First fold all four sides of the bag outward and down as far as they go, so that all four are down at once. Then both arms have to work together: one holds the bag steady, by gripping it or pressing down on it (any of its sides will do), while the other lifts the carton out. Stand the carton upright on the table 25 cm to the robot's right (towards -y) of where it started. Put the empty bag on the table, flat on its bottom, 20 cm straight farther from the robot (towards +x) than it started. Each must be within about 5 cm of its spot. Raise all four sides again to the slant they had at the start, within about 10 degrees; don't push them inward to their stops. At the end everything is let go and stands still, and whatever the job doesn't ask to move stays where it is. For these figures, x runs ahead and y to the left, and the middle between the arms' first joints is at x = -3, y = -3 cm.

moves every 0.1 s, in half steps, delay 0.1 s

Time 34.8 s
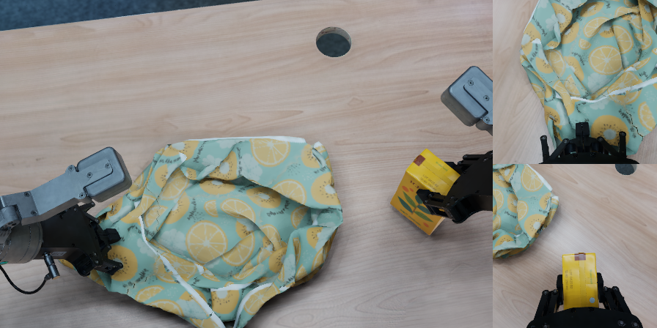C567 R556710331456581539567501574038e644628258 L460727319551582526545500411000e421651226

R498518496
R498514496
R500510496
R500506496
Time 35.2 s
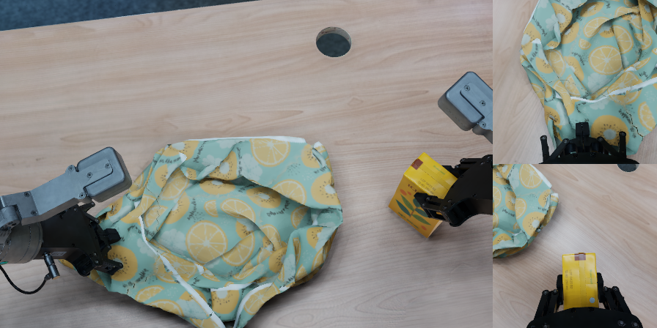C567 R556713331456581539567501574038e643629259 L460727319551582526545500411000e421651226

R500504496
R500504496
R500504498
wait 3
R500502498500500500526
R500502498500500500526
R500502498498500498522
R500502498498500498506
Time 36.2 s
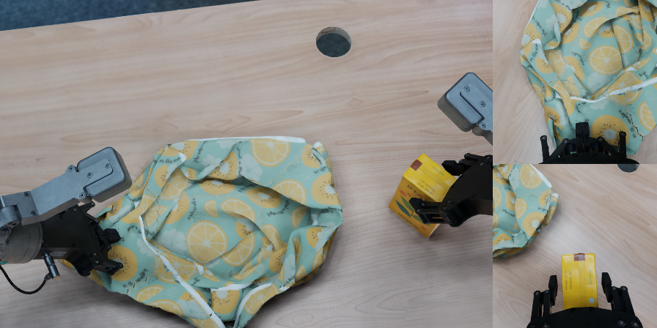C567 R556713331456581539567501574059e643629259 L460727319551582526545500411000e421651226

hold
hold
hold
R517464487 L500482500
R532428473 L500460500
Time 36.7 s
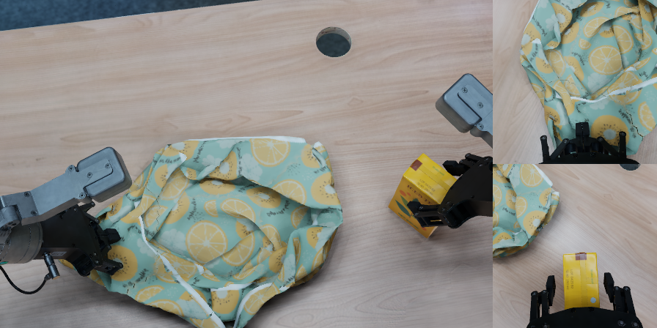C567 R556712330456582538567501574062e643628259 L460727318551582526545500411000e421651226

R504432482499490492490 L486456501502508500500
R465458491493482483490 L476462504504514500500
R432476498491478483480 L465476505502514504500
R425484506491476483485 L463486505502516504500
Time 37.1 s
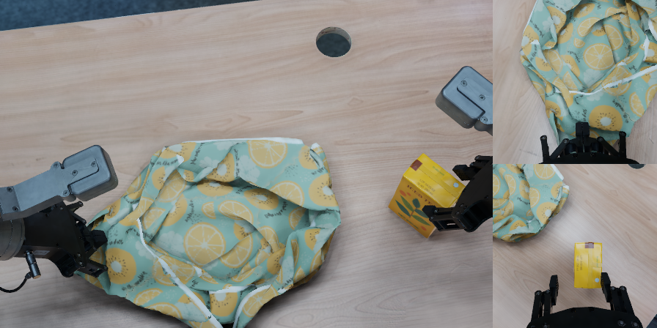C567 R555703326461587531561499579052e643625260 L456722316551583521540499408000e418648226

R425494508490476481478 L463490505502516504500
R427498508490476481485 L463490505502516504500e488474525
R437516509490476479478 L465490505502516504500e488472525
R451532510490478481485 L463490505502514504500
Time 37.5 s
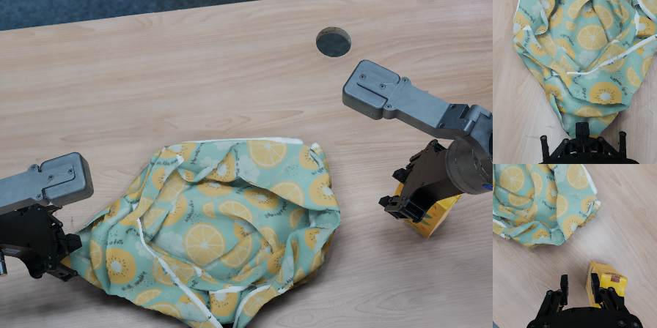C567 R541703326470594517546499589026e630630275 L449722315550585514529499404000e417644230

R471526508493486487490e451468554 L479488508502510502500
R489524509497492492483e469464538 L487490509502506500500
R499528512499492492485 L493490509502506500500
R498528506499492492493 L495492508502506500500e491478513
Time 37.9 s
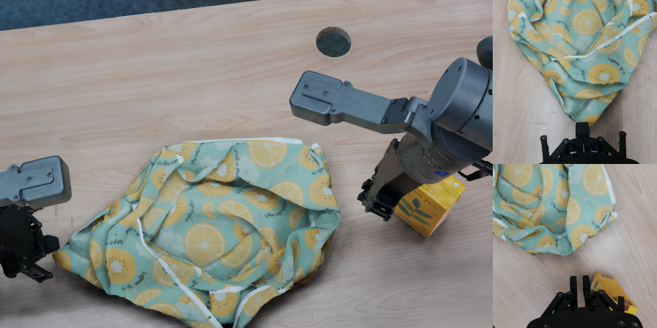C567 R536709327476597509537500593004e620626285 L443722314549586510523499403000e416642232

R496524504499494494500 L499490510504506500500e489474513
R496518502498496496500e478478520 L491490507
R498516502498496496500e480472520 L495488510502504498500
R501512508501496494500 L499488508
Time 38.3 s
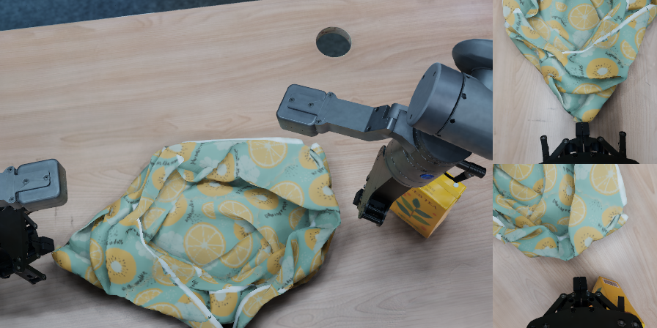C567 R535714327479598507533500594000e616624289 L441722314549587509520499402000e415639234

R498512504498496496500 L501488510504502498500
R496514502 L503490508504504500500e493482509
R498512504498498498500 L503490508e493480511
R500506502e487482511 L501488510
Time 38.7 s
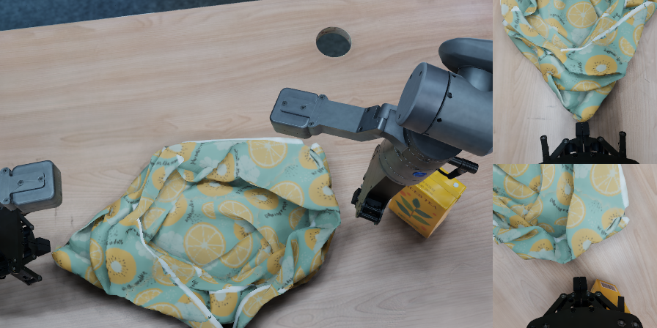C567 R534717328482598506531500595000e613622291 L441723314549587508518499402000e415638235

Re493482509 L505488510
R502498504 L505490510
L505490510
L505492506
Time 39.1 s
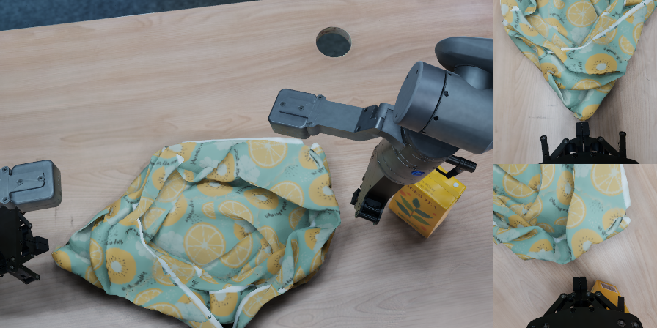C567 R534717328482598505531501595000e611620292 L440722314548587508518499402000e414637236

L504496504
L502498504
L502498502
hold
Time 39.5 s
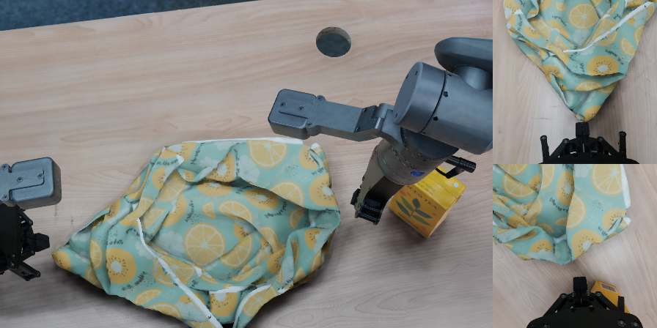C567 R534717328482598505531501595000e611620292 L441721315549587509518500402000e414637236

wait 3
R498526498 L499522494
R497554494500500498500 L497544490
R499568492 L499556486
R501566494 L503554490
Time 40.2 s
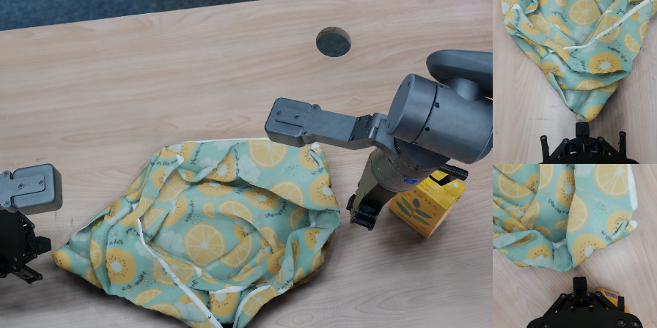C567 R533723328483598505531500595000e609623292 L441726315549587510518501402000e415638236

R494552498 L512540495
R488542495 L520526496
R488522497e479502506 L516514495e501496510
R496510498e487492507 L512508495e499492510
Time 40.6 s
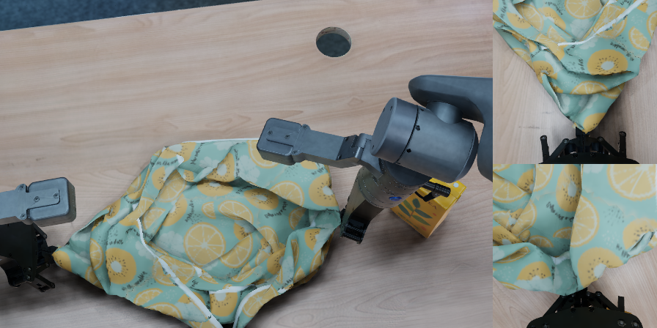C567 R532733327483598505531501595000e605627292 L443733314549587510518500402000e417641238

R496500502 L508502497
R492498501 L508500499
R490480497 L512480501498502498500
R489464491500504500500 L514462501
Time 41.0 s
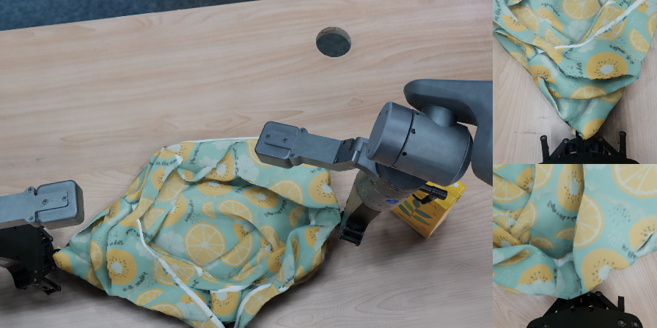C567 R532733327484599505531500595000e604626293 L444733313549587509518500402000e417639238

R486458481500512502500 L515456515500512498500
R482462470500516504500 L516458523502520500500
R483468460500518504500e519504492 L520460530502522500500
R481470460500518502500e512500495 L522462526500522500500e512478545
